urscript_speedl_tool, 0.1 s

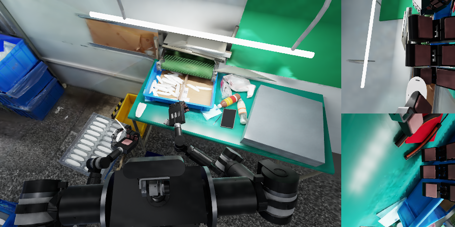R 61 1233 724, -47 67 57, 68 -14 72, 49, tips -24 91 161, -29 145 172, -34 163 145, -31 183 118. L -324 1184 605, -50 9 86, -86 -12 -49, 0, tips -11 -101 155, -28 -116 136, -28 -109 90, -28 -128 66. Camera 1259, 0 86 52, 100 0 0

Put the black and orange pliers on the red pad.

speedl(in_tool([0.010, 0.002, -0.008, 0.00, 0.00, 0.00]), a=5) # right
rq_move(113) # right
set_thumb([-0.013, -0.004, 0.008]) # right
set_index([0.044, 0.054, 0.048]) # right
set_middle([0.047, 0.063, 0.051]) # right
set_ring([0.044, 0.063, 0.047]) # right
speedl(in_tool([0.024, 0.133, 0.185, -0.08, 1.30, -1.16]), a=5) # left
rq_move(255) # left
set_thumb([0.000, 0.000, 0.000]) # left
set_index([0.000, 0.000, 0.000]) # left
set_middle([0.000, 0.000, 0.000]) # left
set_ring([0.000, 0.000, 0.000]) # left
